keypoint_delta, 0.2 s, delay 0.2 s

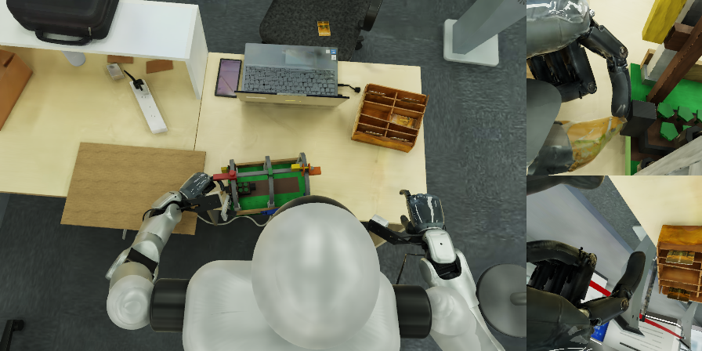R 395 1135 298, -4 91 42, -8 -42 90, 58, tips 24 99 131, 18 162 138, 2 107 74, -19 110 78, -39 109 74. L -129 1280 390, 73 67 -9, -15 3 -99, 2, tips 56 -120 108, 53 -130 124, 28 -105 67, 7 -114 72, -12 -119 68. Camera 1323, 0 94 33, 100 0 0

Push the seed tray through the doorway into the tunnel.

R500500500500502496500498504t500500500i500500500 L506498502499501497500501506
